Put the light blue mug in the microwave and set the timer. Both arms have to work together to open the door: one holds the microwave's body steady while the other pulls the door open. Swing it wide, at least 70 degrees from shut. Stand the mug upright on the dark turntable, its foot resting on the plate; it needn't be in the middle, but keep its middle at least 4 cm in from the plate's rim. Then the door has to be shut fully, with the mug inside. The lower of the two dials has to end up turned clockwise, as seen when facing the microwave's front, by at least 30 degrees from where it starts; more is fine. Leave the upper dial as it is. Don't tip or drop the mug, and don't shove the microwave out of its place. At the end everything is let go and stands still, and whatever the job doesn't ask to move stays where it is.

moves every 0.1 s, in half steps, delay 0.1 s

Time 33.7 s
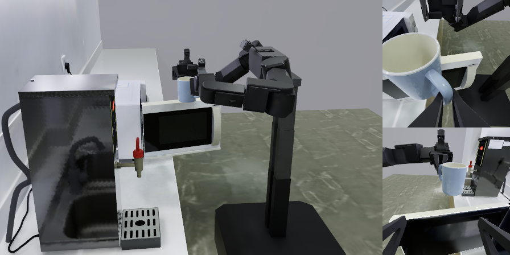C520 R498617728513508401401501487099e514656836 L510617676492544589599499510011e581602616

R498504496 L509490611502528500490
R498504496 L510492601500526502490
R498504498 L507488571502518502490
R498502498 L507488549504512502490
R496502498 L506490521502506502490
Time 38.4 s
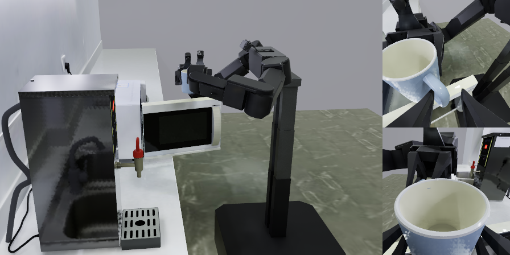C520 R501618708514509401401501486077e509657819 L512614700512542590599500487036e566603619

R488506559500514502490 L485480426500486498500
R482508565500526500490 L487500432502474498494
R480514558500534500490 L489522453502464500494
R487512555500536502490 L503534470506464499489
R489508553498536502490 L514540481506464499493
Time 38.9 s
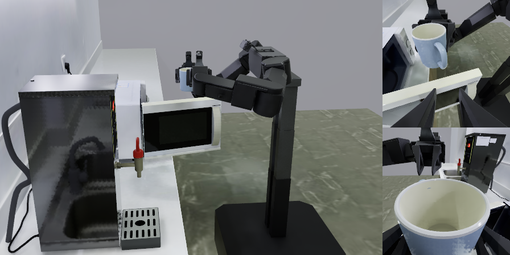C520 R497619720495510401400501505077e514660828 L508613688495540592600501505029e575602617

R489508553498536504490 L519542488506466499490
R487510553500538502490 L521540492506468499494
R485512553500536502490 L518552498504470498492
R485512553500536502490 L518562504504474498495
R469534549500536500490 L512580519510482499500
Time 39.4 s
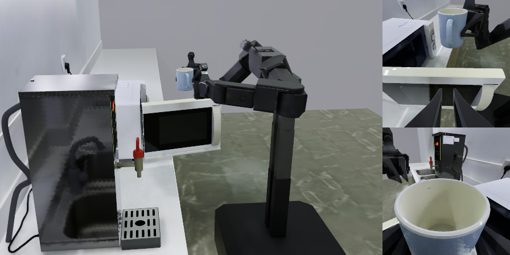C520 R492621731462509408408501538077e523668833 L507624685464533587593502538014e591602615

R459554544500534502490 L505600531510488501500
R442584542502534498490 L504620539513490495500
R432602537504534496490 L502620542514492497500
R422616536507536493490 L503612547514496497500
R422620536505534490490 L502602542513496495500
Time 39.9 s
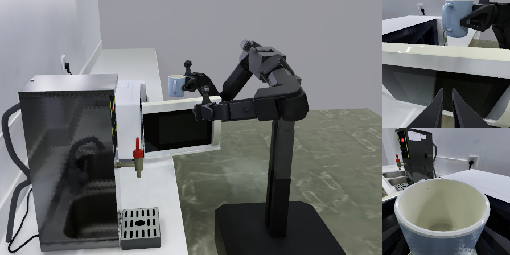C520 R479634740436505423423500564077e533676836 L504647690449521583586504551012e590605615

R426618537507534493490 L506568525507496495500
R426618535507534495490 L507544513505498494500
R427612525505532494490 L504522500
R428610515503530492490 L508518499
R425594491503524494490 L508516501
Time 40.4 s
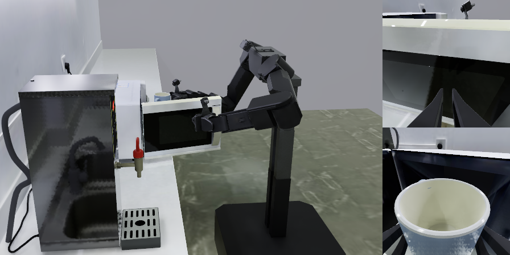C520 R461657748417506445445501583077e541682833 L503656695447517583585501553012e584612616

R420586474505522494490 L508516501
R412568457505518494490 L508516501
R400538450504512498490 L508516501
R390512453504508502490 L504510500
R387508459506504501490 L502504500
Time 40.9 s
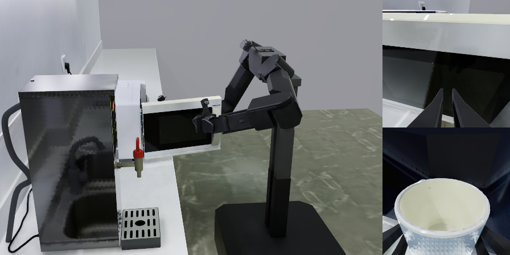C520 R441673740410509457457502590077e534682817 L504658695448518583585500553012e584612616

R389512463504504498490
R389510465
R404514471504504496490
R420516478504504496490
R446522495
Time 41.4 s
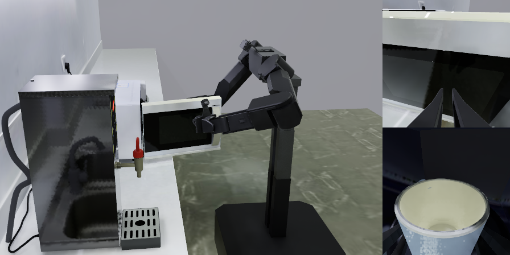C520 R417674728410508458458501591077e518669802 L504658695448518583585500553012e584612616

R468528503502504496490
R485522507
R491510505e488486503
R493502505e489486505
R493502505508498501490
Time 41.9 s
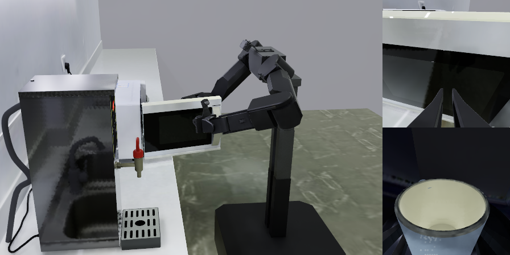C520 R413678727409509459459503591077e514664797 L504658695448518583585499553012e584612616

R490502515
R490502515
R491500513
R495500510
R497500506
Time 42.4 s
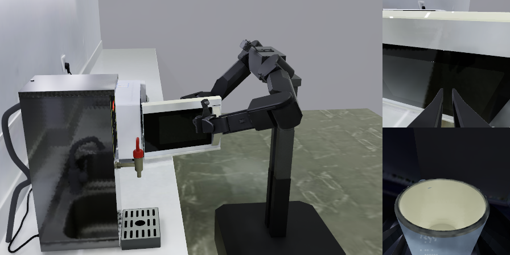C520 R412678727410510459458502591077e513663798 L504658695448518583585499553012e584612616

hold
hold
hold
R500502500500500500523
R500502500500500500523
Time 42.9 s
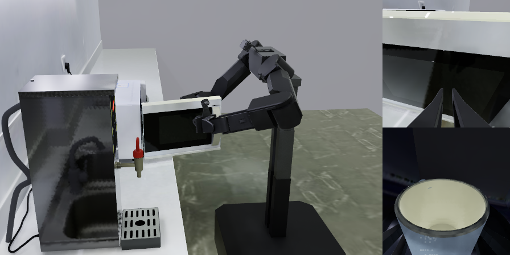C520 R412678728409510459459501591078e513663798 L504658695448518583585499553012e584612616

R500502500500500500520
R502504500500500500505
R502506500
R502506500
R502506500
R514504505
R525504511
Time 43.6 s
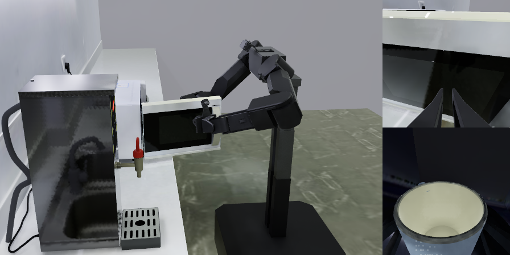C520 R412677728409509459459501591099e513663799 L504658695448518583585499553012e584612616

R552498519
R578506524
R598502528
R606492530
R613484531496496504500
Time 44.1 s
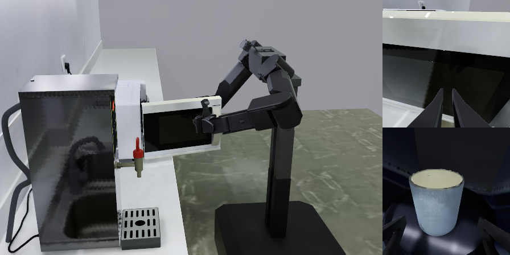C520 R425678736409511460460499592099e522673810 L504658695448518583585499553012e584612616

R619486534494496503500
R614492543494498501496
R607494555496502502500e571530573
R589494571496506504487e569520575
R581494580498506504489
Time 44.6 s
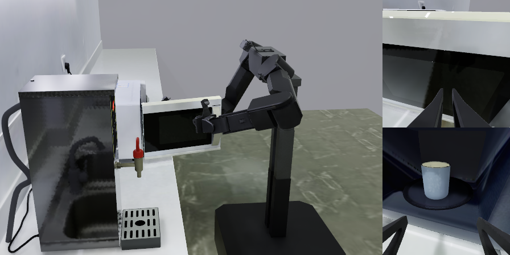C520 R449676750408509463463500593093e539683827 L504658695448518583585499553012e584612616

R569502591496512502482
R563502599496514504488
R536504604495518506476
R515508608495524506482
R484514603496526504475
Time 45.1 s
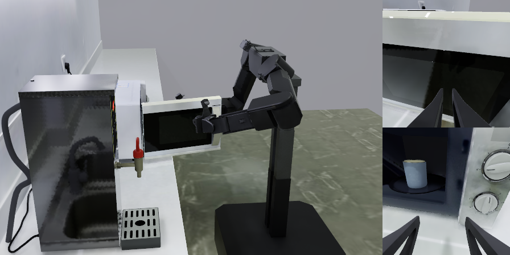C520 R461677774403504475475499597058e555684843 L504658695448518583585499553012e584612616

R469518591498522504484
R463522567498516500489
R465526547500510496500
R480514522
R487504513
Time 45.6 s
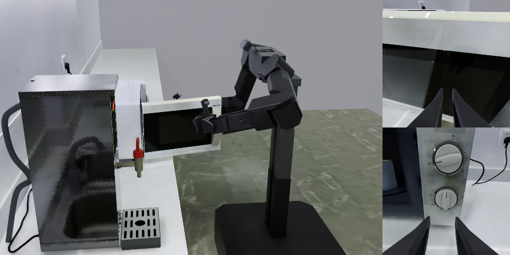C520 R456680789401500488488500599034e558684846 L504658695448518583585499553012e584612616

R491496507
R493498507
R493498507
R493500507
R495500506
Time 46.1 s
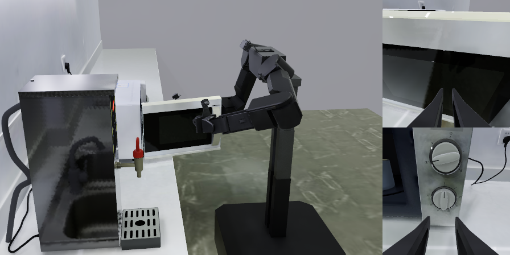C520 R455680790401501488488500599034e558684846 L504658695448518583585499553012e584612616

hold
hold
hold
L497500508
L494500516
L493498527
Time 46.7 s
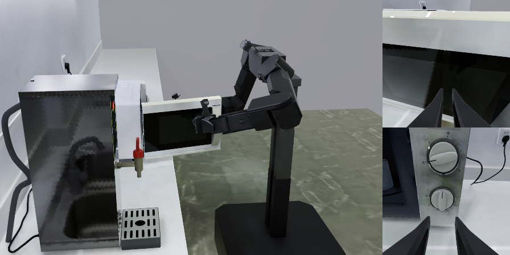C520 R454680790401501489489500599034e557683846 L504659696447518583584500554012e583613616

L494496536
L498492538502500500500
L499490532
L501490532504496500500
L496492536504494500500
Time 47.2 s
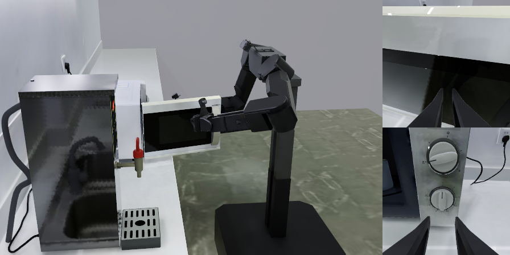C520 R454680790401501489489500599034e557683846 L501659701444519581582501557012e579617617

L499494550504494500500
L494494558504490500500
L491494573504488498500
L486492581504486498500
L479490586506486501500
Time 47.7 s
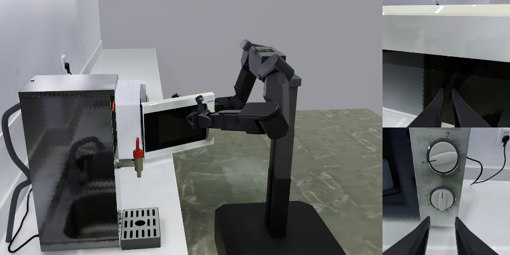C520 R454680790401501489489500599034e557683846 L495660711432519571573501569012e572625620

L476490584506486501500
L470492579504484500500
L466492575504484500500
L459492570504484500500
L451492564504482500500
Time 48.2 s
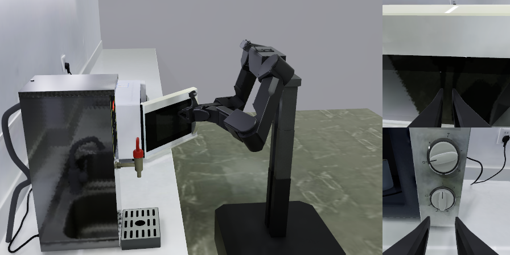C520 R454680790401501489489500599034e557683846 L485660728420519556557500582012e555643633

L441494552502480500500
L427492543500480502500
L422492534500478504500
L419494530500476504500
L419496522498478502500
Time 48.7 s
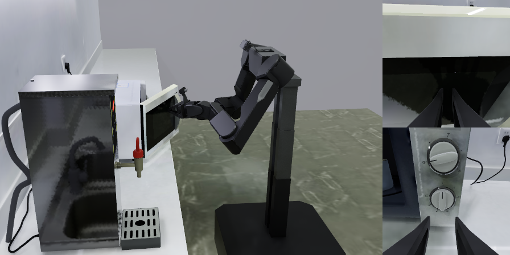C520 R454680790401501489489500599034e557683846 L469660740410518539539497592012e538654653

L420496516498478502500
L425496505498478502500
L429496503498480502500
R490498499 L436492496498482502500
R480498496 L442490492498484502500
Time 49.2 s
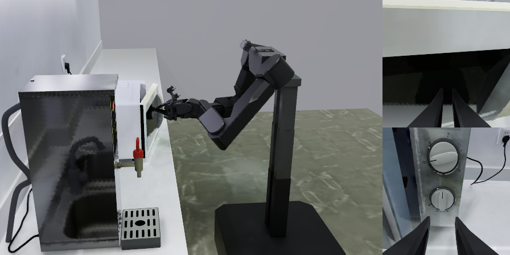C520 R454680790401501489489500599034e557683846 L456661745405519525525498597012e529656666

R462496494 L451486487498488502500
R453498491 L459484486500490504500
R457500488 L467484485500492504500
R465502488 L473486487500494502500
R481508490 L477484488
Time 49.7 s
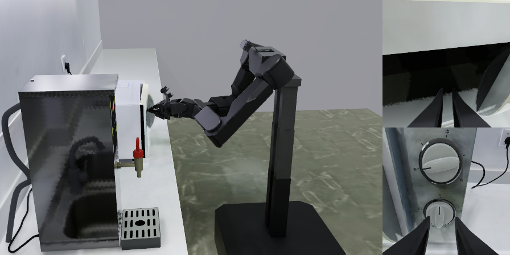C520 R445679790401500489489499599034e550682844 L449662745404520519519499598012e525655671

R491506493 L479482488
R499502492 L483482488
R501500490 L485482490
R501500490 L487482491
R501500490 L487482491
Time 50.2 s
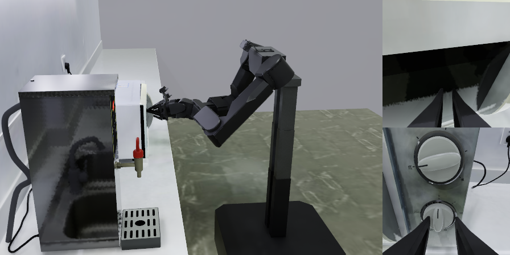C520 R443680790401501489489499599034e549682843 L447662744404520518518499598012e525655671

R501500492 L489486493
L492492495
L493492493
L493492493
L493492493
R500500500500500500475 L493492493
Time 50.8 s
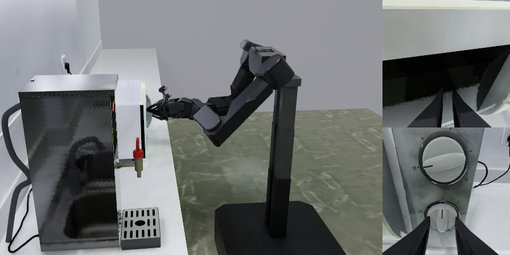C520 R443680789401501489489500599034e549682842 L447661744404519518518499598012e525655671

R500500500500500500475 L493492493
R500500500500500500488 L493492493
L493492493
L493492493
L493492493
R500500500484500498505 L503492494
R500500500470500497500 L511492493
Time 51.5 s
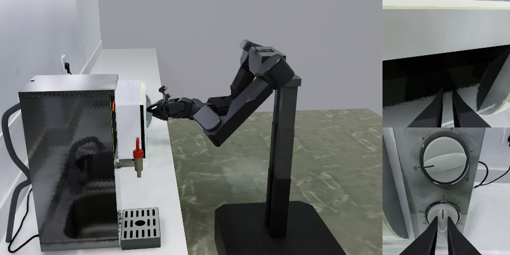C520 R443680789401501488488502599013e549682842 L447661744404520518518499598012e525655671

R500500502452502495500 L535492495
R499500506438502492500 L557496497
R499500506434502492500 L576506507
R499498508434504494500 L580512500
R501498508434504494500 L580518502498506496500
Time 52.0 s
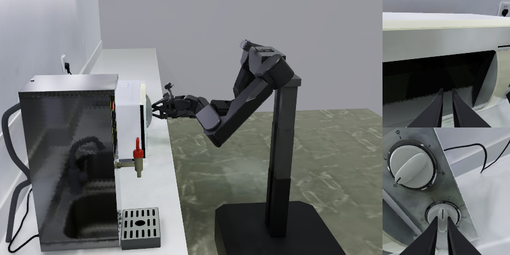C520 R443680789401501488490551585013e555688835 L455656743403516516516499599012e525655670

R501500506434502492500 L576516503500506496500
R501498506450502495500 L560514504
R501498506462502496500 L546516502
R502498504480502498500 L528514501
R500498504 L518514498
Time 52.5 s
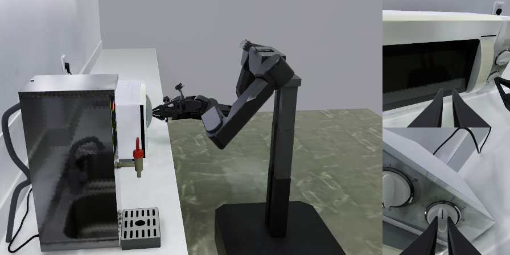C520 R443680789401501489495585553013e560692825 L466657743403517517517498599012e527656668

L514514499
L514514497
L514514497
L514514497
L510512499
L504506500
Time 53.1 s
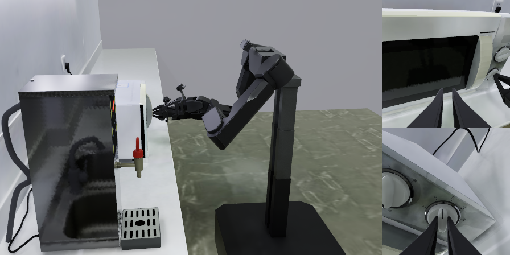C520 R443680789401501489495585552013e561693824 L468658743403518518518498598012e528656668

hold
hold
R502498504500500500517
R502498504500500500517
R502498504502500502512
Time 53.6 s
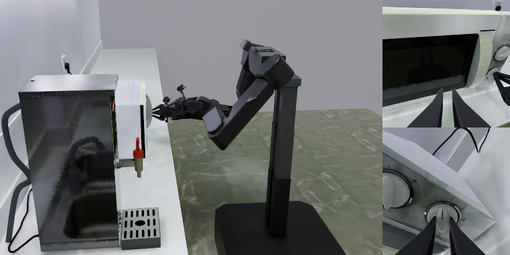C520 R443680789401501489495585552022e561693824 L468659743403518518518498598012e528656668

hold
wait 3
R514502503
R526502503
R554500505
R575504509
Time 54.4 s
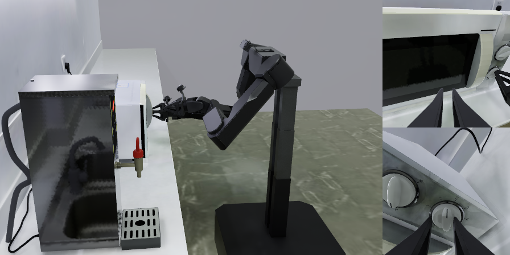C520 R445678789401499488493585552029e562693824 L468659743403518518518498598012e528656667

R567504511
R547498511
R523492510
R513496507
R507504509
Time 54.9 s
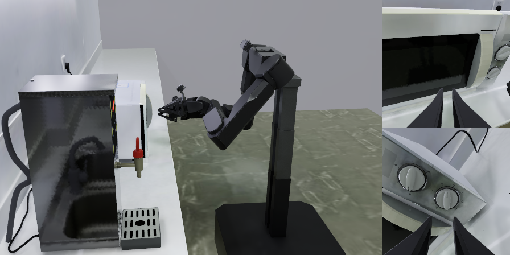C520 R456679789401499488493586551029e572695826 L468659743403518518518498598012e528656667

R507504507
R507504507
R507504507
R506504505
hold
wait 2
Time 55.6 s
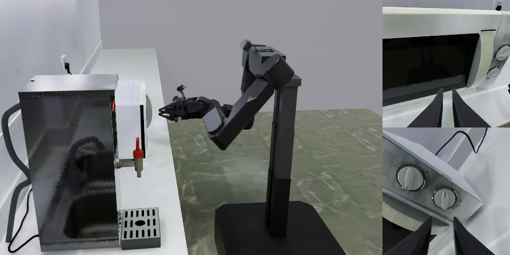C520 R456679790401500488494585552029e573695826 L468659743403518518518498598012e528656667

hold
hold
hold
hold
hold
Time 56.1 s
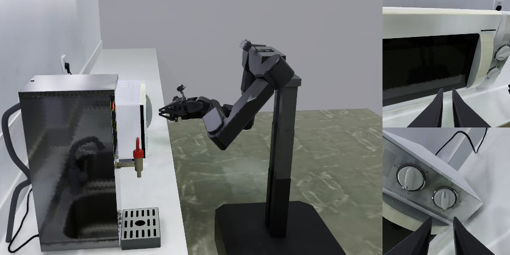C520 R456679790401500488494585552029e573695826 L468659743403518518518498598012e528656667

hold
hold
hold
hold
hold
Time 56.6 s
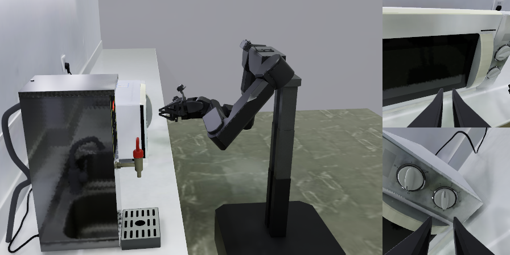C520 R456679790401500488494585552029e573695826 L468659743403518518518498598012e528656667

done
